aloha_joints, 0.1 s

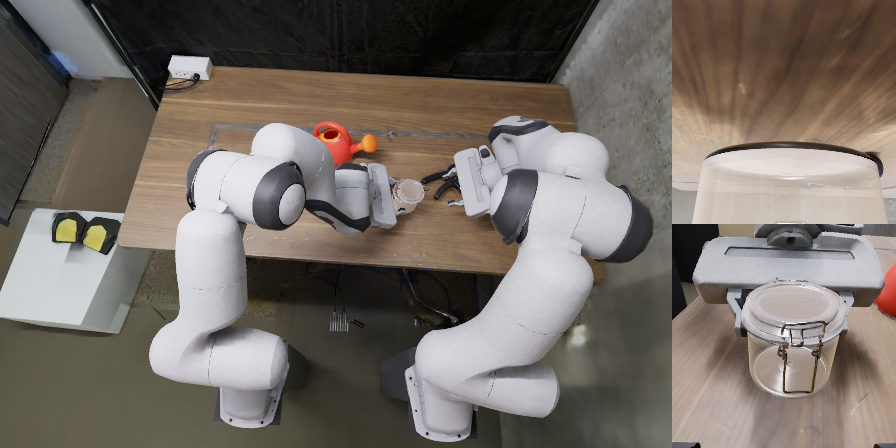R joints -13 30 -4 -118 53 108 -108, 508 -276 100, -9 80 -60, 99 14 4, 69. L joints -3 40 -27 -118 -109 141 26, 493 -131 66, 16 -90 -42, 98 18 0, 78. Camera -35 25 1100, 38 2 -92, 6 -100 0
[-0.052, 0.706, -0.470, -2.051, -1.902, 2.463, 0.459, 1.00, -0.235, 0.522, -0.078, -2.062, 0.917, 1.886, -1.888, 0.88]

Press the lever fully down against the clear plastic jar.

[-0.059, 0.755, -0.454, -2.008, -1.859, 2.462, 0.453, 0.91, -0.222, 0.544, -0.097, -2.006, 0.855, 1.884, -1.818, 1.00]
